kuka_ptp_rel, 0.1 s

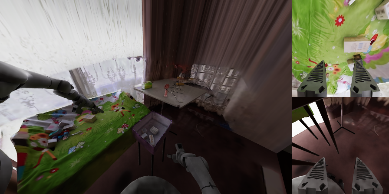R joints -68 1 0 -101 -1 -53 1, 431 -227 -257, 50 1 -87, 0 -100 -1, 119. L joints -66 49 161 -56 73 -28 31, 658 504 91, 45 -13 -89, 24 97 -2, 118. Base. Camera 40 25 598, 87 1 -50, 0 -100 -1

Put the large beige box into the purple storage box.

L: PTP_REL {A1 -0.49, A2 2.08, A3 1.23, A4 0.94, A5 1.26, A6 0.57, A7 1.56}
L: GRIP(119.2)
SET_base({forward 0.0, left 0.0, turn_left 0.10})
